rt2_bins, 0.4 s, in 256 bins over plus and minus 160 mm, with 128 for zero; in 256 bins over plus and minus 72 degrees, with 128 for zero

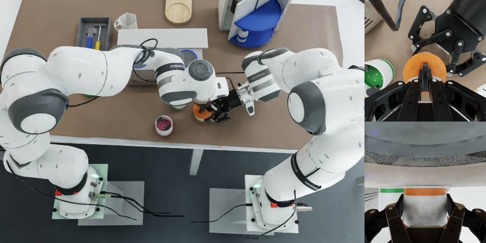R 287 -98 23, -30 86 -41, -94 -33 0, 70. L 286 -95 78, 12 -10 -99, -55 -83 2, 10. Camera -187 -27 1094, 37 1 -93, 6 -100 1

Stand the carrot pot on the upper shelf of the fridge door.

0 128 128 128 128 128 128 167 133 125 122 133 135 119 255
